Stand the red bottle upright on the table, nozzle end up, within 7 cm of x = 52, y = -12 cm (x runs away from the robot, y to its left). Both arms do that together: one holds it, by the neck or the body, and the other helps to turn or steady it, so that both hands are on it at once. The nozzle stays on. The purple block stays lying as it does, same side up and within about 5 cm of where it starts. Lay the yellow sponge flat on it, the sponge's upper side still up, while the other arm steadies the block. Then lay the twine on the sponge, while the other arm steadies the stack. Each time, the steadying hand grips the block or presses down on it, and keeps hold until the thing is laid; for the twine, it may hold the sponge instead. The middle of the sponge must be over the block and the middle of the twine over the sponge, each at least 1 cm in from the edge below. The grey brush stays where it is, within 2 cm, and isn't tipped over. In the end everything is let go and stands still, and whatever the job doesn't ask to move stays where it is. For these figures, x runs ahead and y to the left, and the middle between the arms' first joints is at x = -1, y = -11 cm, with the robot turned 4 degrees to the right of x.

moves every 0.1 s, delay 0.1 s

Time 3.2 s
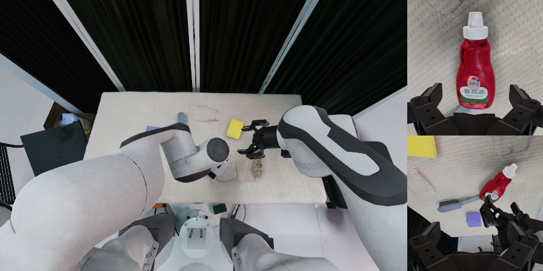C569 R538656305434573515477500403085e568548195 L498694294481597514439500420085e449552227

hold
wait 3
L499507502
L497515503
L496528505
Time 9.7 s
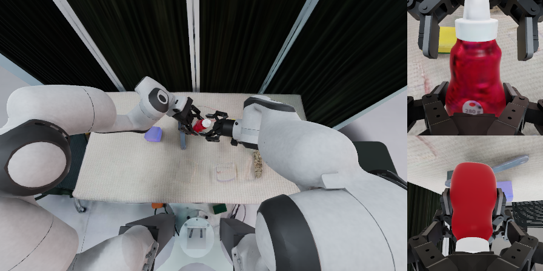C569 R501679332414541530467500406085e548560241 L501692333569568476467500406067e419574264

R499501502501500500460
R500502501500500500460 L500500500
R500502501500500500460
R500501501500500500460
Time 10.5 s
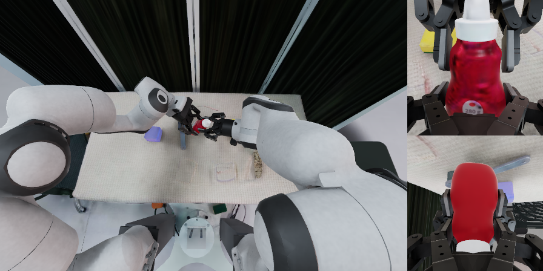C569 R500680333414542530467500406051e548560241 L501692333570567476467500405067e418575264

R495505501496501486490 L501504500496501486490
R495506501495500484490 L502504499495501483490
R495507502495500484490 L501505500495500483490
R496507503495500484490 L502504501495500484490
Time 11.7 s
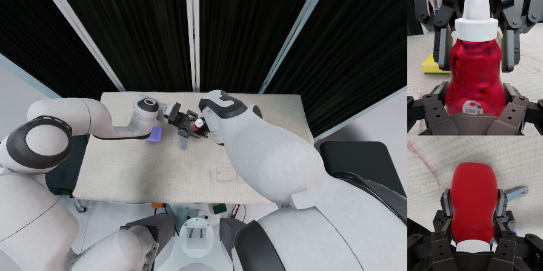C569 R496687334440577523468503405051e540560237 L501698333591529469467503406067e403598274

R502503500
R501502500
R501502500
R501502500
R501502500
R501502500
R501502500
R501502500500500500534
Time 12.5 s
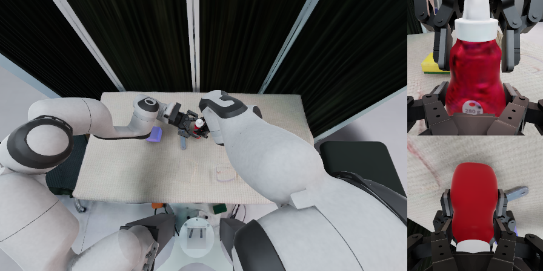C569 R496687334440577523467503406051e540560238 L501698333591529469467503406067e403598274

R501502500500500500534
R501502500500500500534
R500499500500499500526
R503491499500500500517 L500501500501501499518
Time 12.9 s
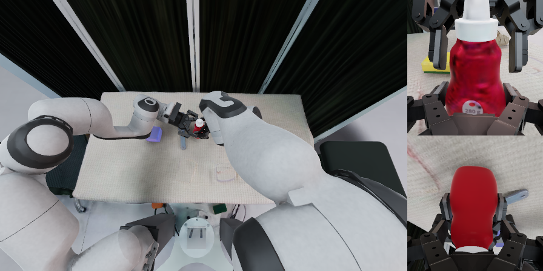C569 R497688334441577523467503406072e540560238 L502698333591529469467502405067e403598274

R508487496500500500508 L500501500501501500518
R518479492500498500500 L500501500500500500518
R524474490499497499500 L500500500500500500512
R516482493
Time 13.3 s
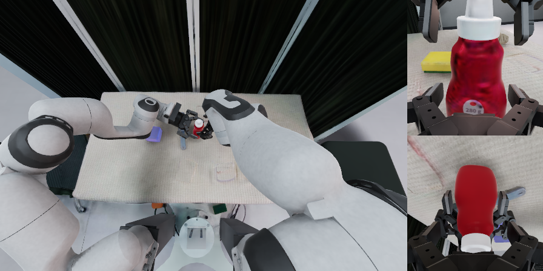C569 R501682333441577523468504405085e543557234 L501698333590529469467502406084e403598274

R513490496499494498500 L496498501
R513498497498489495500 L491497503
R520498501497485494500 L481493506
R520499503497483493500 L474491508
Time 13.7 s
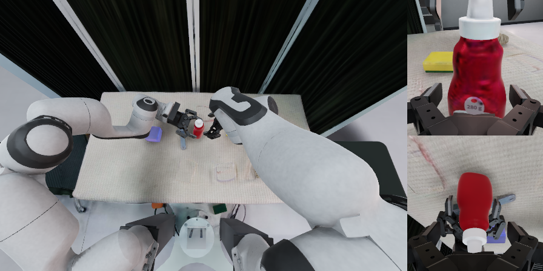C569 R507678331443580515479504402085e547555232 L499697334591529469467503406085e402598274

R517505502498482492500 L470488508
R515508503498483492500 L470488507500500501500
R515505503499483493500 L469486503500498502500
R518505503499483492500 L468484499500498503500
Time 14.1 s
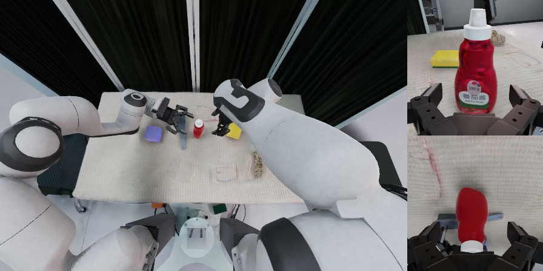C569 R514680333450586500505503400085e547557236 L487693337591530470468503405085e399595271

R511503502500490495500 L481488497
R509504502500490495500 L481491497501498502500
R513505501501486494500 L477493498501497504500
R512504502500490495500 L477493497501497503500
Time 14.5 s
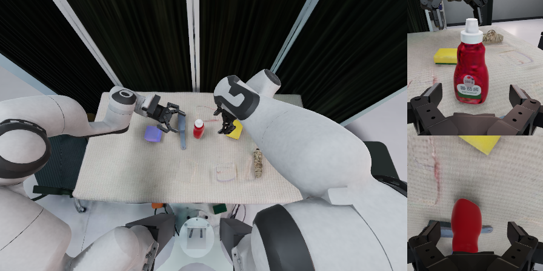C569 R519681334458591492524503403085e546559239 L477689337590533473470502404085e397589266

R512503503500490496500 L474491496500498502500
R514505501501485494500 L475496496500497503500
R511504502500489495500 L478497497500498503500
R511505502501490495500 L475495496501498503500
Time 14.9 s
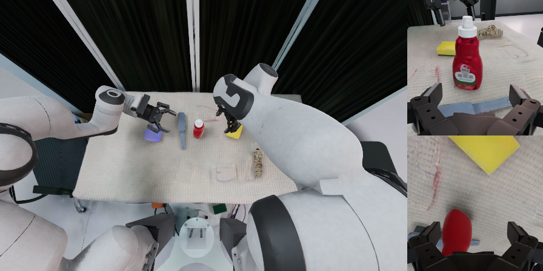C569 R524683335467593487541502409085e545561241 L466686336590537477475501403085e396584261

R514505502502486494500 L474499497501498503500
R512504502502490495500 L477501498501498503500
R511505503502490496500 L474500496500498503500
R515506502503485495500 L473503496500497504500
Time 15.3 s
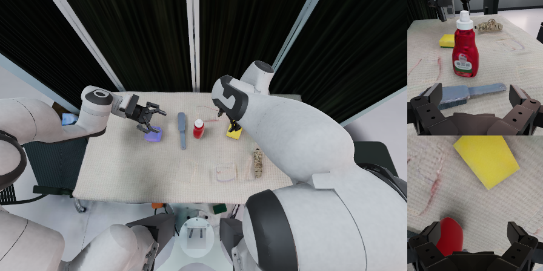C569 R528685336475596485555501417085e545562243 L456685335589541480478502403085e394580257

R512505502502490496500 L478503497500497503500
R511505503503490496500 L476503496501498502500
R514506503504486495500 L474507497500498503500
R511506501503490496500 L477506498500498503500
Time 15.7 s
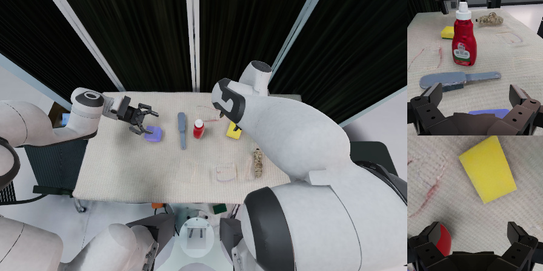C569 R533687337484598486570502428085e544563244 L446687334588545484481501402085e393579254

R511507501503490496500 L475506497500498503500
R514507503505486495500 L475509497501498504500
R511506502503490496500 L479508498501498503500
R510507500503490497500 L478509497500498502500
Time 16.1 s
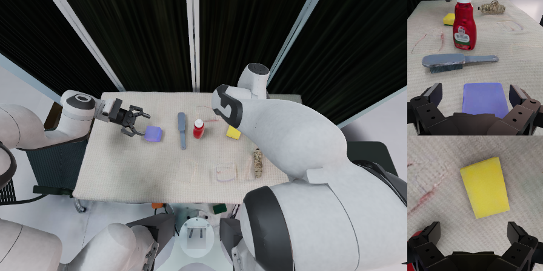C569 R538689338492599490581501441085e544563244 L435690333586549487485501401085e392579253

R511506502504487497500 L479512498500499503500
R512506502504490497500 L479512499500498503500
R510506500503492498500 L484510499
R508504501503492498500 L488509499500499502500
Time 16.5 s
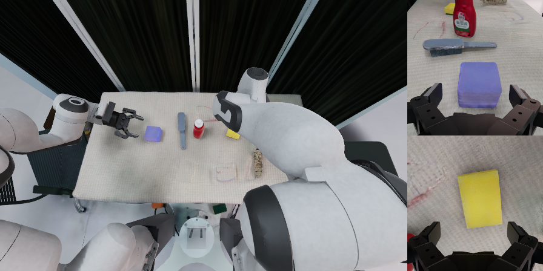C569 R542692339496600494589500455085e544563245 L427694332585552490488500401085e390580252

R506504500503493498500 L488509500
R505504500502495499500 L490507500
R505502500502496499500 L492505500500500501500
R505501500501497499500 L494504500
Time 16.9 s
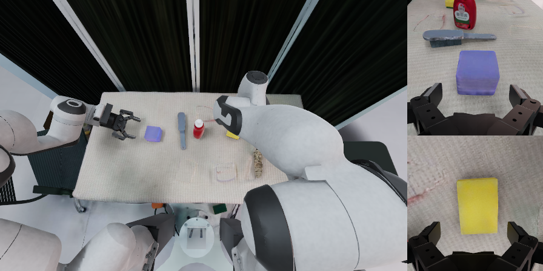C569 R544694340499600497593500463085e545563245 L423697332584553491489500401085e388581252

R504502499501497499500 L495504499
R503502499501497500500 L495504499500499501500
R504502500501497500500 L494506499
R504502500501497499500 L495505500
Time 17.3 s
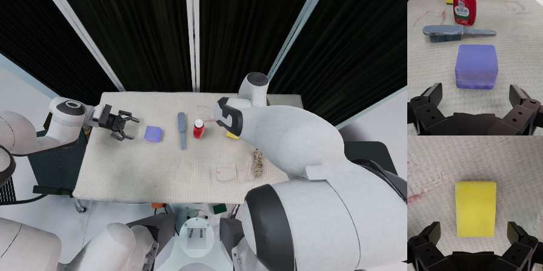C569 R545694340500600499594500467085e545563245 L420699332584554491490500401085e388582252

R502501500 L498503500
hold
hold
hold
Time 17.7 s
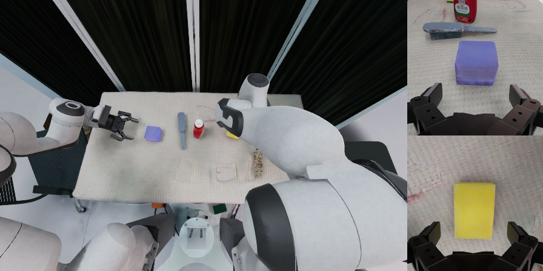C569 R546695340500600500595500469085e545563245 L420700332584554492490500400085e387582253

hold
R501508500 L506504499
R501515500 L513507499
R500528501500501500500 L525515498500501500500
R499534503500502501500 L531518498
R499524503 L521514499
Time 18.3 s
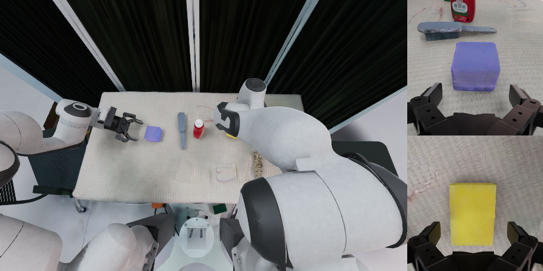C569 R546702340501600499595499468085e544566248 L426704331583554490489499401085e388583254

R500518503 L515510499
R499517502 L514509498
R499518501 L516510498
R500514502 L513508499
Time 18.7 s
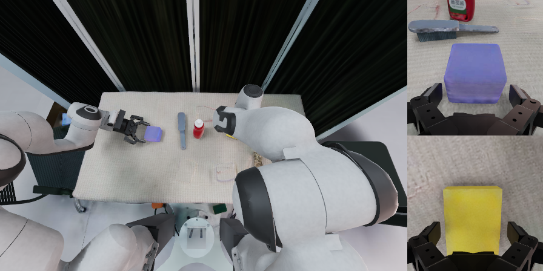C569 R546711340500600499594499467085e543570253 L434709330583554490489499401085e389584256

R498502502501500501460 L502501501501500500460
R499497501501500501460 L499498500501500500460
R500500499500500501460 L500499500500500500460
R500501499500500500460 L501500500500500500460
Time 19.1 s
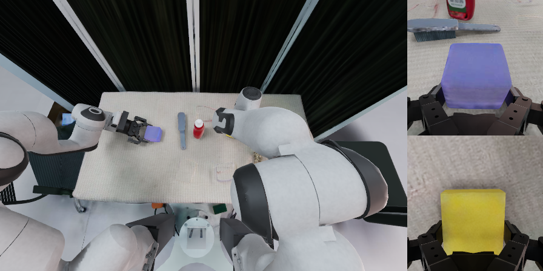C569 R546713341500600500594500467067e542572255 L435710330583555490488500401068e390585257

R499500500500500500460 L501500499500500500460
R499500500500500500460 L500500499500500500460
R499493500500500500460 L500500500500500500460
R499486500500500500460 L500500500500500500460
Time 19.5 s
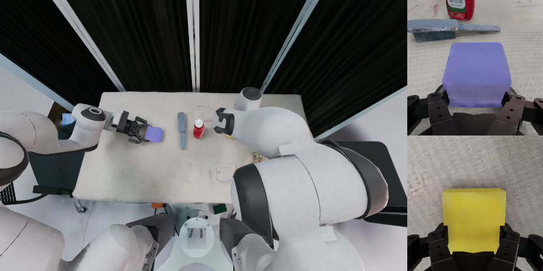C569 R546713341500600500594500467056e543572254 L435710330583555490488500401059e390585257

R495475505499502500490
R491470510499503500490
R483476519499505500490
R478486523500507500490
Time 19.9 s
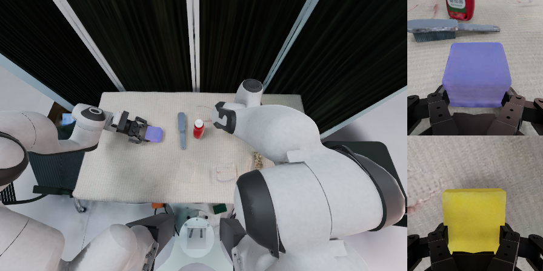C569 R543703344499600500593501464056e543569252 L435710330583555490488500401059e390585257

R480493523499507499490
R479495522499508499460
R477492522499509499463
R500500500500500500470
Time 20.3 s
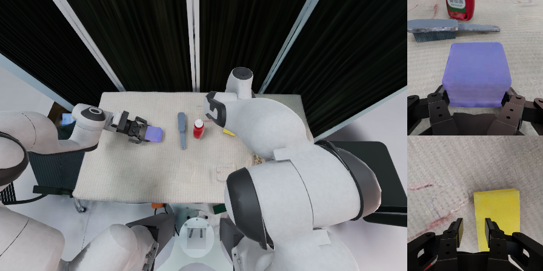C569 R533700353499600500588501453025e540572254 L435710330583555490488500401059e390585257

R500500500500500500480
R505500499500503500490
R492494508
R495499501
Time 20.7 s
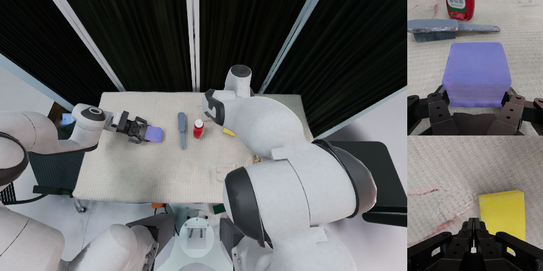C569 R532699354499600500587501451001e539573254 L435710330583555490488500401059e390585257

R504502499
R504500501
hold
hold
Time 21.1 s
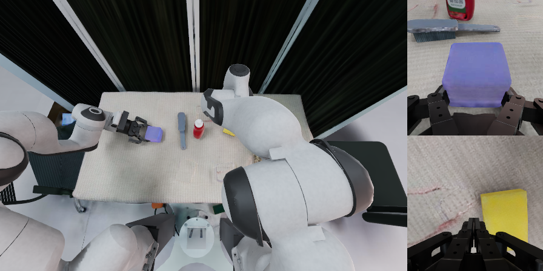C569 R532699354500600500587500451001e539573255 L435710330583555490488500401059e390585257

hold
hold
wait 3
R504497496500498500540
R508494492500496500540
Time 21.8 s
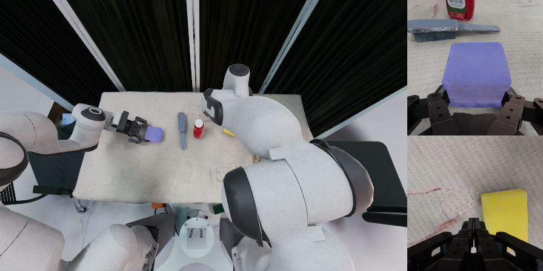C569 R532699354500600500588500452003e539573254 L435710330583555490488500401059e390585257

R512492488500495500540
R512493488500495500540
R510495490500495500540
R507497492500496500540
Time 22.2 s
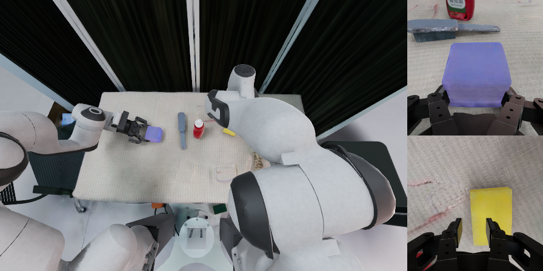C569 R536696350500600499591500458036e541569251 L435710330583555490488500401059e390585257

R506497494500497500540
R504499497501498500535
R504499497501498500527
R505499496500498500517
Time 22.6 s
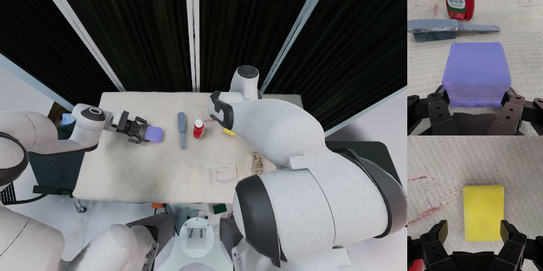C569 R539695348500600499592499461072e542567249 L435710330583555490488500401059e390585257

R506498495500498500508
R506498495500497500500
R503499496
hold
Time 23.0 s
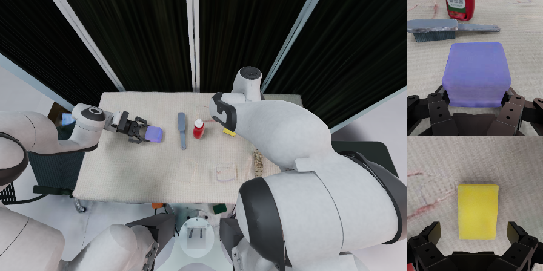C569 R541694346501600499593499464085e543566248 L435710330583555490488500401058e390585257

hold
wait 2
R501508500
R501516500
R501529500500501501500
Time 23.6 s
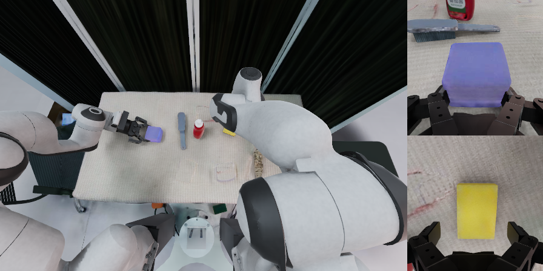C569 R541695346501600499594499465085e543566249 L435710330583555490488500401058e390585257

R500536501
R500525501
R499519502
R498517502
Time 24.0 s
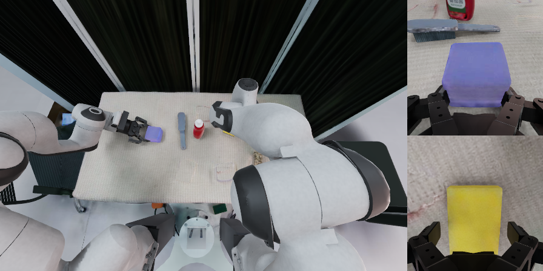C569 R542707345500600499593499464085e542572255 L435710330583555490488500401058e390585257

R499518501
R500515502
R499502502501501501460
R499498502500501501460
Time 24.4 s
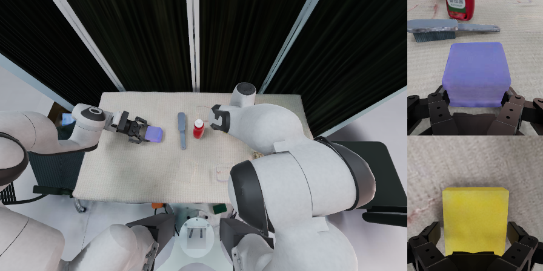C569 R541713345500600499593500464083e542575257 L435710330583555490488500401058e390585257

R500500500500500500460
R499501499500500500460
R499501500500500500460
R499501500500500500460
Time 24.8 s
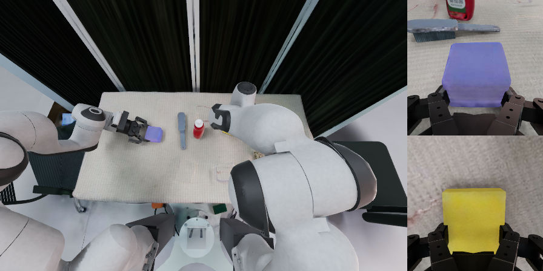C569 R541713346500600500593500464056e542574257 L435710330583555490488500401058e390585257

R499493500500500500460
R499486500500500500460
R494475506500502500490
R489469511499504500490
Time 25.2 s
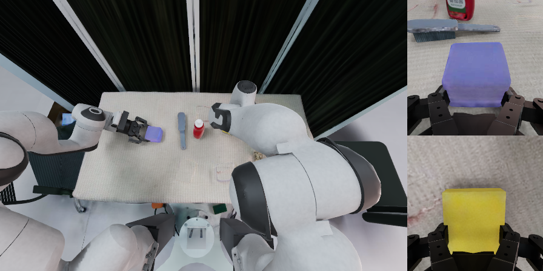C569 R541709346500600500593500463056e542573256 L435710330583555490488500401058e390585257

R480476519499506499490
R477485523499507499490
R476493525500507499490
R476494523500508499490
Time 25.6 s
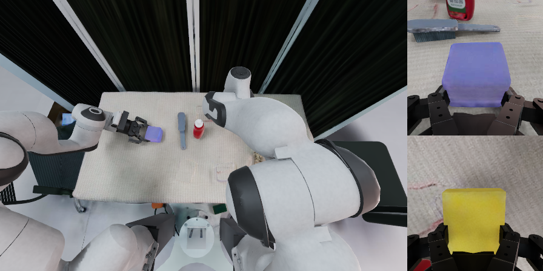C569 R532700354500600500589500455056e540573255 L435710330583555490488500401058e390585257

R474491522500509500490
R471491520499509500490
R482495514499506500490
R481496512499507499490
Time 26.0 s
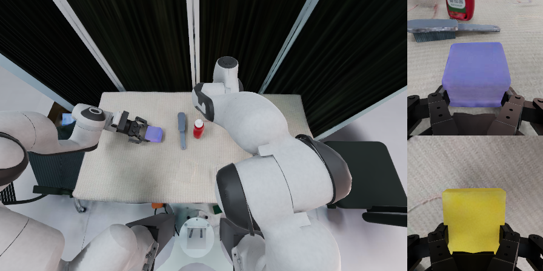C569 R521698362499600500583500445056e535578258 L435710330583555490488500401058e390585257

R476494512500510499490
R465491515500511499490
R476494511500507500490
R481496508500507500490
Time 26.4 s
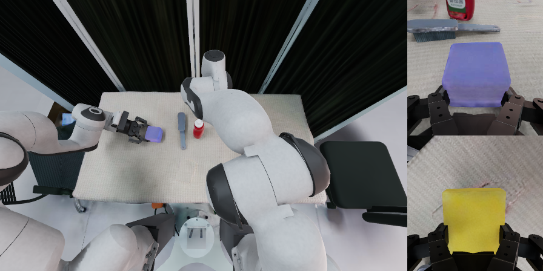C569 R509695366500600500575500434056e531583260 L435710330583555490488500401058e390585257

R477495508500511500490
R464492508500512499490
R473495506499507499490
R480496503499508499490
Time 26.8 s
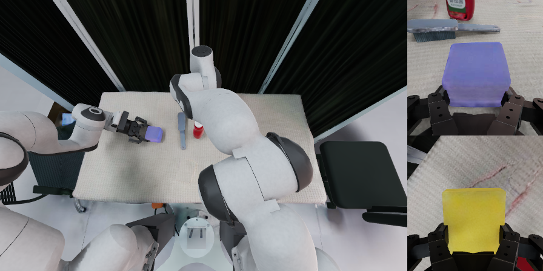C569 R498693368500600500565500424056e527587261 L435710330583555490488500401058e390585257

R477494503500511500490
R463492501500512500490
R473495499500507500490
R481498498500508499490
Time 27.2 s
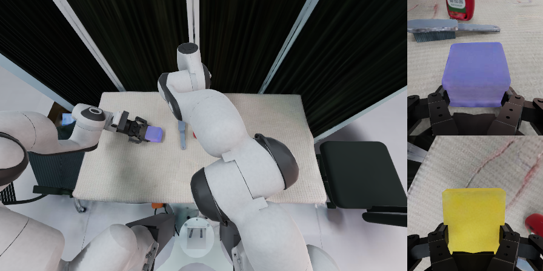C569 R486691369500600500554500416056e523590261 L435710330583555490488500401058e390585257

R479496495500512500490
R464494491500512500490
R474496493500507499490
R482498493500507499490
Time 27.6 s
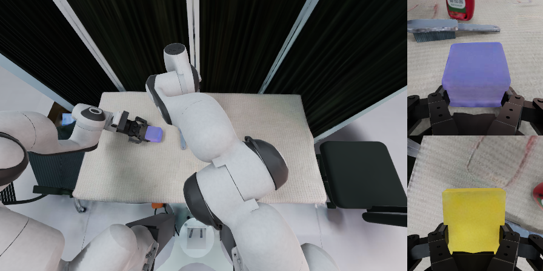C569 R475690365500600500541500409056e519592259 L435710330583555490488500401058e390585257

R481497491500511500490
R467495484500512500490
R476496487500507499490
R483497487500507499490
